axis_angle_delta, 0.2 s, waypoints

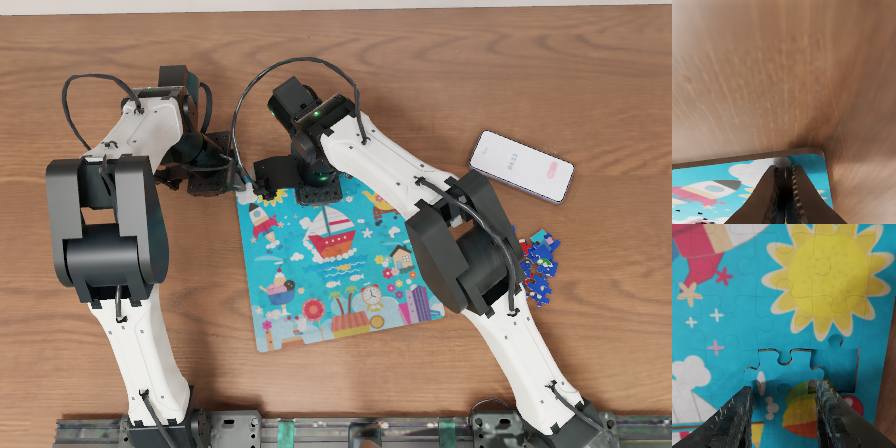R 386 89 22, 2 20 -98, 98 18 5, 34. L 401 208 20, -3 -36 -93, 100 -7 0, 0. Camera 27 30 890, 33 1 -95, 0 -100 -2

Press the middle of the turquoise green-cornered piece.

right position: -0.1 0.8 0.7; rotation: 0.38 -0.92 -0.03 1.1; gripper: 3.3
left position: -0.9 0.1 -1.1; rotation: 0.57 0.78 -0.26 1.9
